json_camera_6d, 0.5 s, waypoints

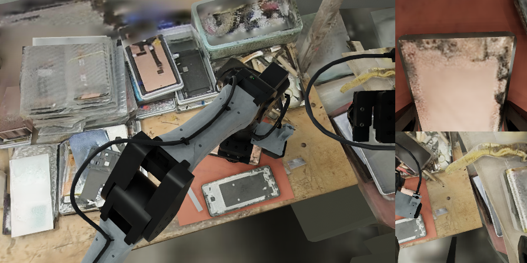R 279 -28 549, 0 -12 99, 100 -2 0, 98. L 87 28 835, 0 38 93, -26 89 -36, 72. Camera 800, 0 -38 -93
{"right": {"position": [0.279, -0.028, 0.549], "rotation": [-0.024, -0.993, -0.116, 1.000, -0.024, 0.000], "gripper": 0.098}, "left": {"position": [0.087, 0.028, 0.835], "rotation": [0.966, 0.241, -0.096, -0.260, 0.895, -0.364], "gripper": 0.072}}

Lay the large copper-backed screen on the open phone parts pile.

{"right": {"position": [0.279, -0.028, 0.549], "rotation": [-0.024, -0.993, -0.116, 1.000, -0.024, 0.000], "gripper": 0.098}, "left": {"position": [0.055, 0.020, 0.794], "rotation": [0.972, 0.219, -0.085, -0.235, 0.896, -0.377], "gripper": 0.067}}
